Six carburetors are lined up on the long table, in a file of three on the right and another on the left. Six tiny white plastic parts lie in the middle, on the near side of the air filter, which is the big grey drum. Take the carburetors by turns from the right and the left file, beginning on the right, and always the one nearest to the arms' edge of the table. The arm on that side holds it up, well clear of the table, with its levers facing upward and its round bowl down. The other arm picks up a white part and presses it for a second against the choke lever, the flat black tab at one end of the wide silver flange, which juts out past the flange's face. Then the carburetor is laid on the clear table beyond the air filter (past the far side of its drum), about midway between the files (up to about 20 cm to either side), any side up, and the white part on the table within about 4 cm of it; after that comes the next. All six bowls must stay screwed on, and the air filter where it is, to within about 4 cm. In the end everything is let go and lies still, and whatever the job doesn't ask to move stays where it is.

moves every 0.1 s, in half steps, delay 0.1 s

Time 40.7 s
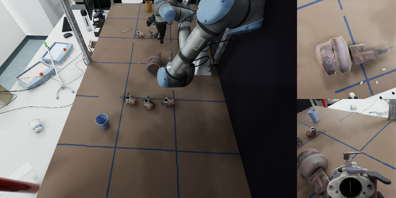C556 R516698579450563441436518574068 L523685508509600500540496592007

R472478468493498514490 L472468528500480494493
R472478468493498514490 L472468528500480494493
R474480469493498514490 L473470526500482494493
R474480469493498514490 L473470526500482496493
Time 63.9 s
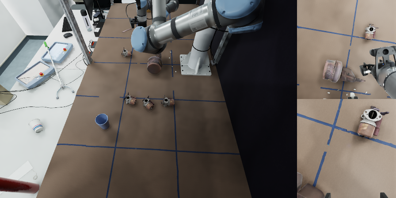C556 R484708552500600500473500596079 L482626519509599505490496599007

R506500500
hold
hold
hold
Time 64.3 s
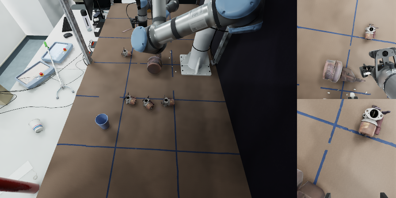C556 R486708552500600500471500596079 L482626519509599505490496599007

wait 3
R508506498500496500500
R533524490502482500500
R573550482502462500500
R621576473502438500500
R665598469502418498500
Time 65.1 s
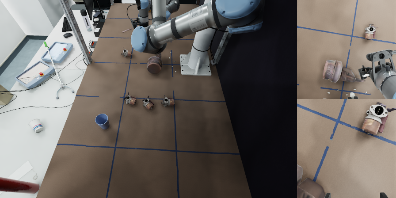C556 R489711551500600501465499594079 L482626519509599505490496599007

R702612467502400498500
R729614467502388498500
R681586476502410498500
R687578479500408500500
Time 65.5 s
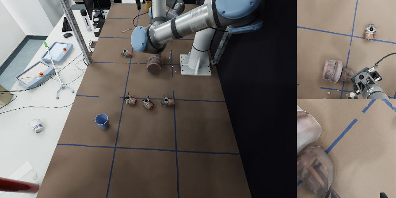C556 R511724547500600502432499574079 L482626519509599505490496599007

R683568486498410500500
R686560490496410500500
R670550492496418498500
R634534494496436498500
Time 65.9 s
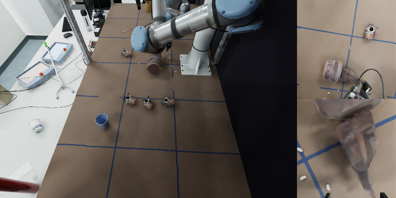C556 R534733545500600502410499543079 L482626519509599505490496599007

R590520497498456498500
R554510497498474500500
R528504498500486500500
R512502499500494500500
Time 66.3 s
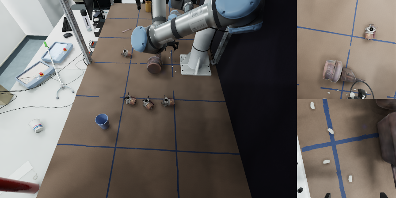C556 R547736545500600501403500523079 L482626519509599505490496599007

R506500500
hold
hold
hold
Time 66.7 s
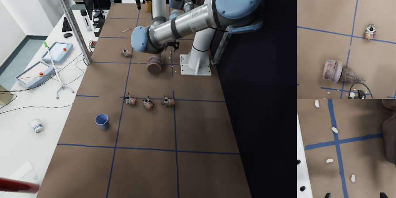C556 R548736545500600501402500521079 L482626519509599505490496599007

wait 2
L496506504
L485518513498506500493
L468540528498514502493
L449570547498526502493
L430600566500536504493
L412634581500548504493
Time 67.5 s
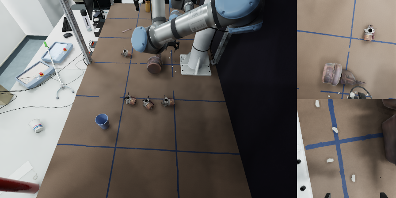C556 R548736545500600501402500521079 L479631521509600504495496600007

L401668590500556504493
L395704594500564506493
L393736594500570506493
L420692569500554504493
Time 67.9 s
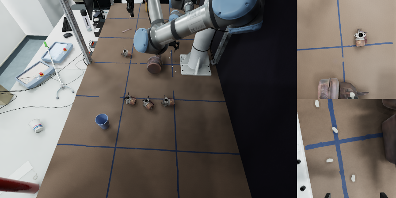C556 R548736545500600501402500521079 L467648532507600503517496598007

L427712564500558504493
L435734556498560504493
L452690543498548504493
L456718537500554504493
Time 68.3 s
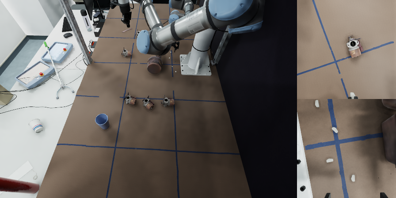C556 R548736545500600501402500521079 L457674540506600501541497591007

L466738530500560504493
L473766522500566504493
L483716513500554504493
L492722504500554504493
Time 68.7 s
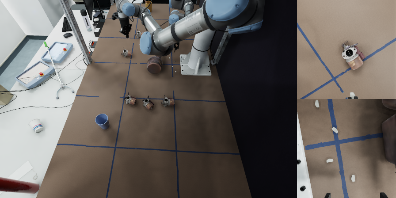C556 R548736545500600501402500521079 L451701545504600500562498579007

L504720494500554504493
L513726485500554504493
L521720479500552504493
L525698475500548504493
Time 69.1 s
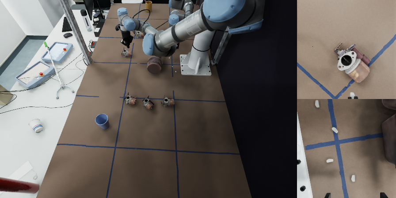C556 R548736545500600501402500521079 L450727545502600500578499563007

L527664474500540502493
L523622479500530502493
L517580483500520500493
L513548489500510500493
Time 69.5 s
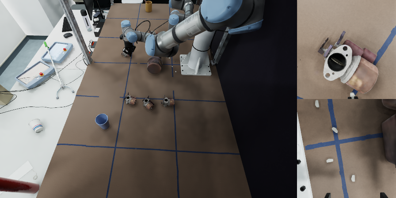C556 R548736545500600501402500521079 L453747542500600500587500549007

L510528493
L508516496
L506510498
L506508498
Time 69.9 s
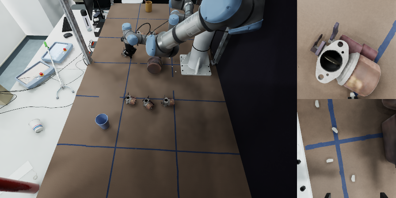C556 R548736545500600501402500521079 L453751541500600500589500546007

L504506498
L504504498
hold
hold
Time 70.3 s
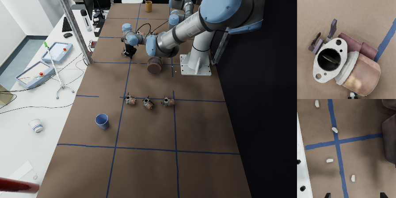C556 R548736545500600501402500521079 L454752541500600500589500546007

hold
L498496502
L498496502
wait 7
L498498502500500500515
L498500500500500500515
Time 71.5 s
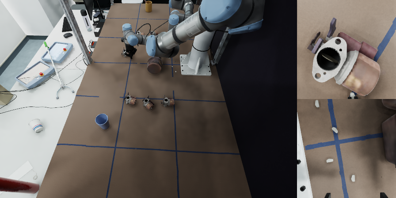C556 R548736545500600501402500521079 L454752541500600500589500546007

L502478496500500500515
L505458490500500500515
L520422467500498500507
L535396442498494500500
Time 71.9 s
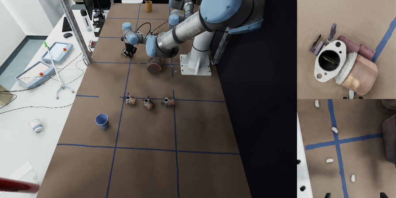C556 R548736545500600501402500521079 L454749541500600500589500546021

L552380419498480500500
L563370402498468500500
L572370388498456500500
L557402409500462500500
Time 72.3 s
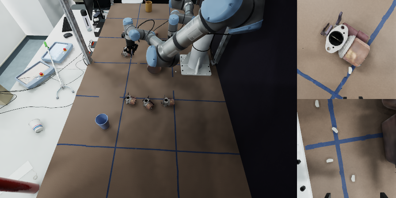C556 R548736545500600501402500521079 L459735534500600500586500551021

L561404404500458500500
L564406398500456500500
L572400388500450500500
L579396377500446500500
